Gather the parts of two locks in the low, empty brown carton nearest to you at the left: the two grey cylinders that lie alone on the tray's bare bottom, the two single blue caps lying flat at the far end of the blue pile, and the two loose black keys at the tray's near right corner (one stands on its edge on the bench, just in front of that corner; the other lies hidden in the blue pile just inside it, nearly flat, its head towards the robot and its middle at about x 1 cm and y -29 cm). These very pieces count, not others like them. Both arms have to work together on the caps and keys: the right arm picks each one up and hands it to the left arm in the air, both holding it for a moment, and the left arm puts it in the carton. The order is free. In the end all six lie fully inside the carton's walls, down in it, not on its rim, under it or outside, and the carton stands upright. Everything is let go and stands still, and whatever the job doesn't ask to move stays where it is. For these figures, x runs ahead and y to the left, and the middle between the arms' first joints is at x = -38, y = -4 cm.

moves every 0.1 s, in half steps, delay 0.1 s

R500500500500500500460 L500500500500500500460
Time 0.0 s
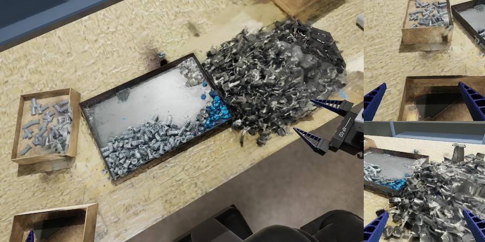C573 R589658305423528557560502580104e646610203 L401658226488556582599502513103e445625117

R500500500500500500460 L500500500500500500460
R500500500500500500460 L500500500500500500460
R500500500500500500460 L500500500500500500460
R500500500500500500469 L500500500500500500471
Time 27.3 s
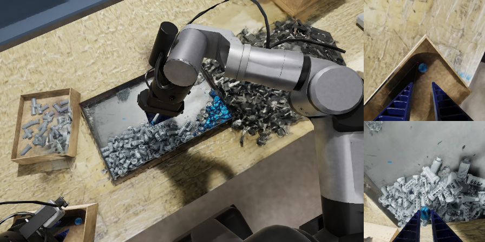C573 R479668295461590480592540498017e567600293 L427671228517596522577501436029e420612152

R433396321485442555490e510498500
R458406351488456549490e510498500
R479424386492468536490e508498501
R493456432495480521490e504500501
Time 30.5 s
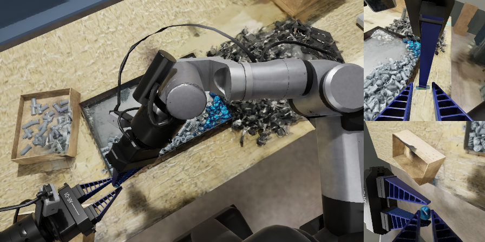C573 R465644255442564449560576526017e569599294 L468644256575527560566472430029e425648156

L500498500500500502471
L500498500500500500483
L500500502500500500483
L500500502500500500483
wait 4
R500500500500500500524
R500500500500500500524
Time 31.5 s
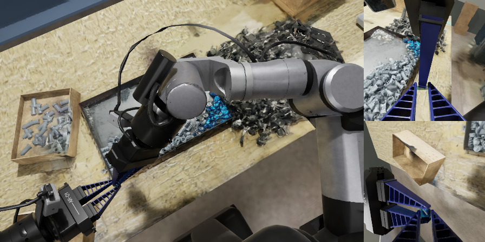C573 R465644255442564449560576526018e569599294 L468644256575527560566473430017e425647156

R500500500500500500519
hold
hold
hold
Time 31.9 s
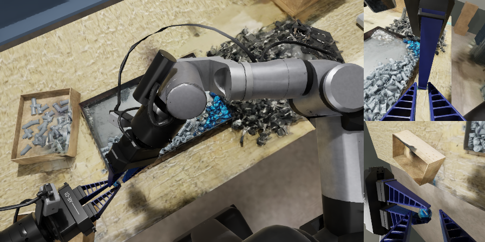C573 R465644255442564449560576526039e569599294 L468644256575527560566473430017e425647156

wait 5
L493510497493498505490e495490497
L474542490476492516490e488466490
L443576477456484530490e479436485
L408596461442476540490e477410482
L375596444433466548490e479390481
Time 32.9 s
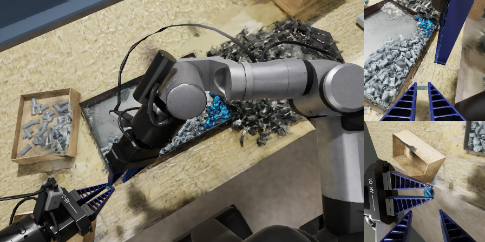C573 R465644255442564449560576526039e569599294 L459655253564551557576469443017e422638154

L350578430434456554490e487382484
L339548422441452557490e498384488
L348520420452454551490e505396493
L377498434465460543490e510418496
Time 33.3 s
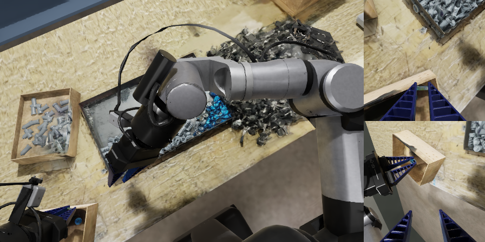C573 R465644255442564449560576526039e569599294 L429669238520590538598485484017e420616151

L424494458480476528490e508450499
L473496482494492511490e504480499
L495500495
hold
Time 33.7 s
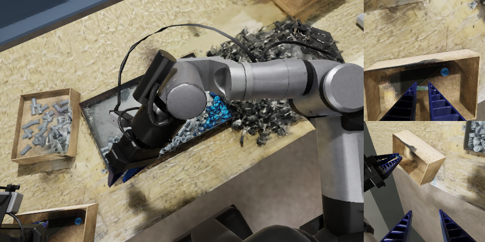C573 R465644255442564449560576526039e569599294 L415668231500596528600500500017e421606151

hold
hold
L496526501e498508502
L492586501e494540501
L499632496e492568499
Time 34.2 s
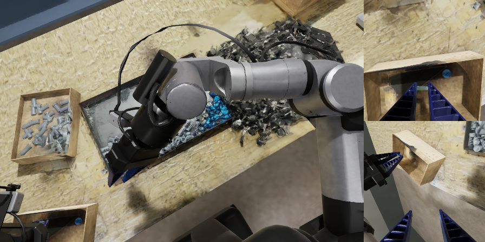C573 R465644255442564449560576526039e569599294 L414672232499596529600501500017e421607151

L511614494e494560501
L510552496e498528502
L504510499
hold
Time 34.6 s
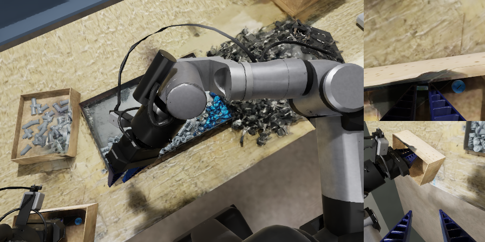C573 R465644255442564449560576526039e569599294 L415689231500596528600500500017e420616150

hold
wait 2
R500500500500500500475 L498500500500500500514
R500500500500500500475 L498500500500500500511
R500500500500500500485 L500500500500500500508
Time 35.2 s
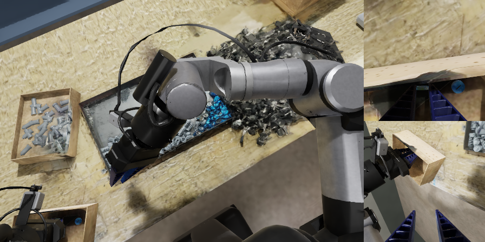C573 R465644255442564449560576526023e569599294 L415689231500596528600500500023e420616150

hold
hold
hold
hold
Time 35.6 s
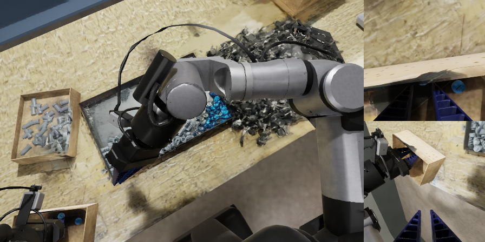C573 R465644255442564449560576526015e569599294 L415689231500596528600500500028e420616150

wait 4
L496462503e499488504
L496390503e499462508
L496368503e501454508
L497424505e501474506
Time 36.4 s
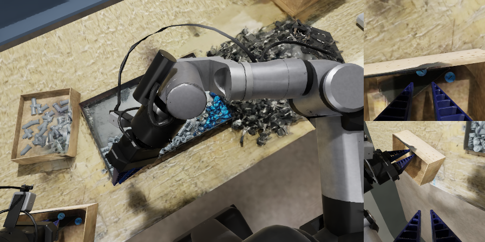C573 R465644255442564449560576526015e569599294 L415676231500596527600500500028e420613151

L498482500
hold
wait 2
R507512507506500497500e502496500
R529546529516500487500e508490499
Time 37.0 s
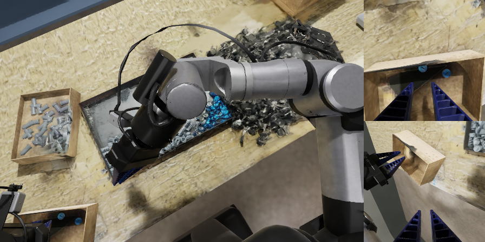C573 R465644255442564449560575527015e569599294 L415670231500596528600500500027e420610151

R562586565530502475500e516482497
R596616599542504462500e524474496
R627622626551504453500e527470493
R655612648556506448500e531468493
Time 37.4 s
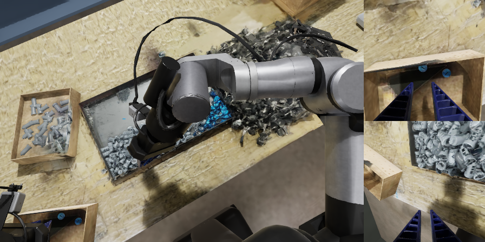C573 R480664271457585469574553542015e573595293 L415670231500596528600500500027e420610151

R672588661556508448500e537466490
R679562660552510449500e537468490
R675534647549512453500e535474490
R654512620542512460500e533478490
